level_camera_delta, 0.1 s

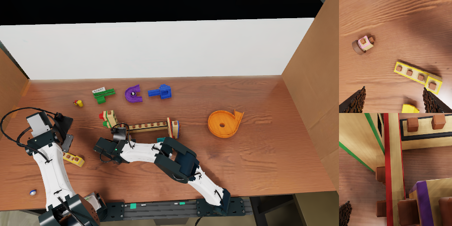R -227 907 434, -12 75 65, 99 3 14, 93. L -446 753 381, -31 82 48, 91 41 -12, 57. Camera 964, 0 83 56, 100 0 0

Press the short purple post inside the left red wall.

R512508508502502497501 L500500500500500500501
